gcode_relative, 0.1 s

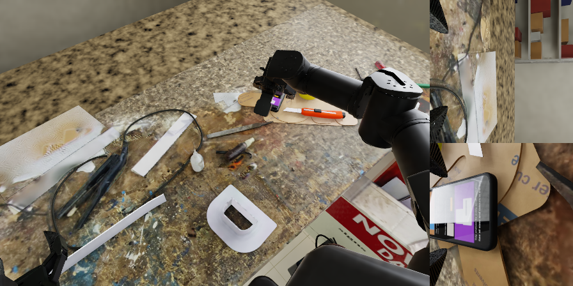R 514 -666 9, 18 -51 -84, 95 33 0, 95. L 595 222 119, 96 -13 -26, -14 -99 -1, 95. Camera 168 23 748, 39 -40 -83, -72 -70 0

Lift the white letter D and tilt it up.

T1 G91 G1 X0.2 Y0.0 Z4.4 A0.0 B0.0 C0.0 S94.5
